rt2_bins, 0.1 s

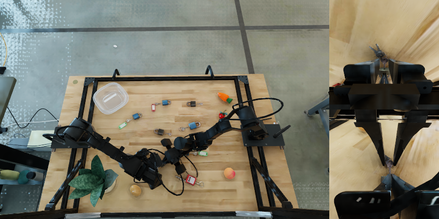R -139 25 18, -38 76 -53, 89 45 1, 0. L -160 66 12, 18 -35 -92, 90 44 1, 15. Camera -312 10 1037, 42 0 -91, -1 -100 -1

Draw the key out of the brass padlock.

0 128 128 128 128 128 128 255 128 128 128 128 128 128 249
